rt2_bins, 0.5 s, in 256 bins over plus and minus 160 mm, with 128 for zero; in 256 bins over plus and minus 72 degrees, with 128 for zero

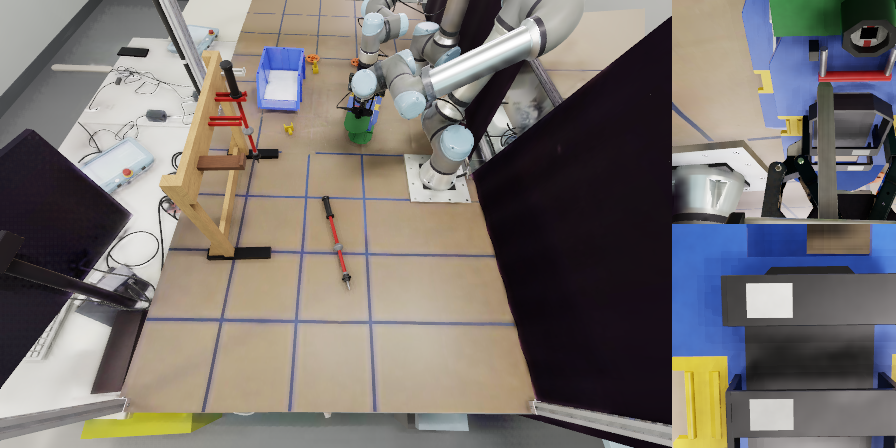R 311 -27 98, 0 1 -100, -98 20 0, 67. L 310 100 214, -17 -76 -63, 98 -22 0, 72. Camera 453 1085 914, -2 -47 -88, -100 -1 3

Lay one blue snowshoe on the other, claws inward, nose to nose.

0 129 128 128 128 128 128 175 128 128 128 128 128 128 162
